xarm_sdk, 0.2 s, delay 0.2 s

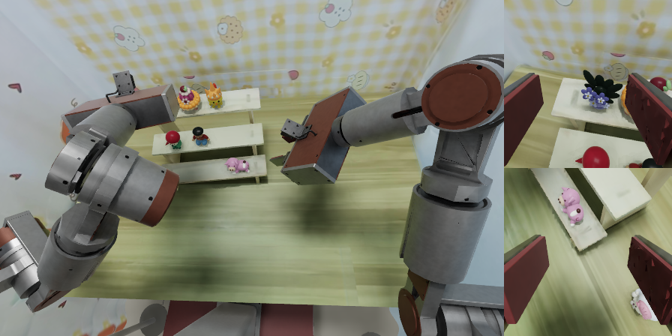R 444 -142 195, 21 54 -81, 93 -37 0, 52. L 520 150 267, 77 30 -57, 33 -94 -6, 54. Camera 217 -140 627, 39 12 -91, 10 -99 -10
right.set_servo_cartesian([443.7, -142.5, 195.1, -179.8, -35.7, 68.0])
right.set_gripper_position(528)
left.set_servo_cartesian([520.5, 149.8, 267.2, -174.4, -55.2, 14.5])
left.set_gripper_position(551)

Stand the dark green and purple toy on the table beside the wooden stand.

right.set_servo_cartesian([443.8, -142.5, 195.1, -179.8, -35.7, 68.0])
left.set_servo_cartesian([515.6, 135.6, 267.0, -179.5, -56.1, 19.1])
left.set_gripper_position(552)
